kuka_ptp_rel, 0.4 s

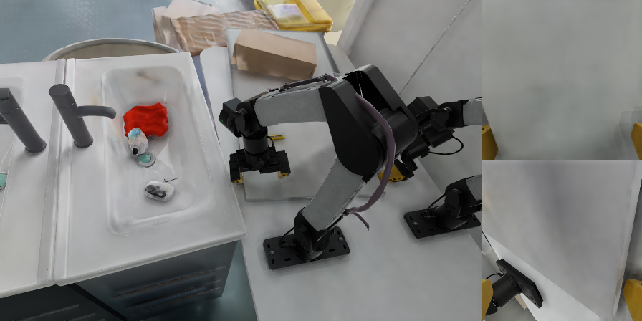R joints 4 78 30 -42 -45 17, 165 -65 47, -5 71 -70, -25 -69 -68, 93. L joints 25 91 46 -52 12 34, 205 255 22, -3 -23 -97, -14 -96 23, 94. Camera -171 467 663, 55 -22 -81, -22 -97 11

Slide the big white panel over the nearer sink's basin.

R: PTP_REL {A1 1.36, A2 0.33, A3 -1.16, A4 1.32, A5 0.82, A6 1.69}
R: GRIP(94.0)
L: PTP_REL {A1 -0.17, A2 0.34, A3 -0.48, A4 0.31, A5 -0.38, A6 -0.12}
